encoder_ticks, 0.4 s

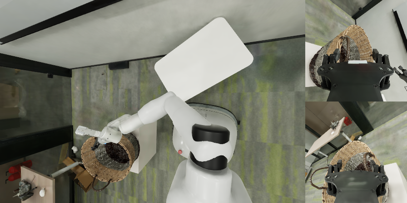R joints 36 18 -36 -87 83 23 -33, 630 -40 453, 82 40 -40, 9 -79 -60, 69. L joints -47 64 51 -67 -115 33 -11, 616 370 470, 75 -51 -42, -3 -66 75, 69. Camera 23 -349 1035, 37 4 -93, -93 -5 -37
2459,2252,1640,1053,2988,2306,1668,69,1511,2772,2628,1287,743,2420,1917,69

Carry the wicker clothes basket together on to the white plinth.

2454,2256,1639,1052,2988,2309,1663,70,1514,2774,2629,1282,743,2422,1919,70
